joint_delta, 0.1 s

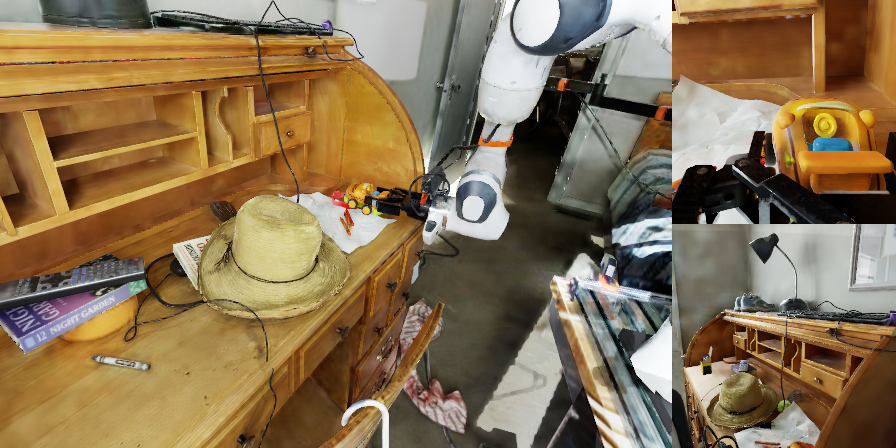R joints -38 54 -13 -114 144 92 19, 547 -425 49, 99 -15 -1, -15 -99 -7, 84. Camera 385 461 439, 24 -84 -48, -95 -31 6

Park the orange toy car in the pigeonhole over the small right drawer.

R501502499503501503503499
